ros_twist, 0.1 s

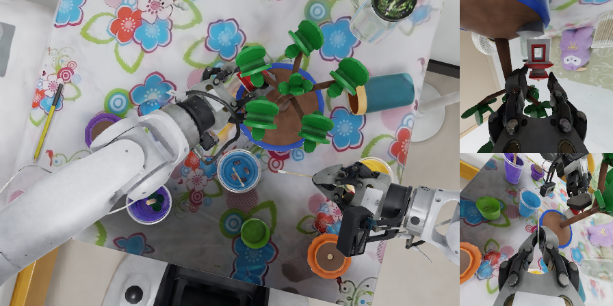R 322 -87 119, 8 91 -40, 88 12 45, 2. L 461 59 136, 74 -56 -38, 61 79 0, 36. Camera 281 65 849, 6 0 -100, 24 -97 2

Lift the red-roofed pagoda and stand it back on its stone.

right_twist: {linear: {x: 0.000, y: 0.000, z: 0.000}, angular: {x: 0.00, y: 0.00, z: 0.00}}
right_gripper: {position: 0.000}
left_twist: {linear: {x: 0.009, y: -0.036, z: -0.004}, angular: {x: 0.00, y: 0.00, z: 0.00}}
left_gripper: {position: 0.025}
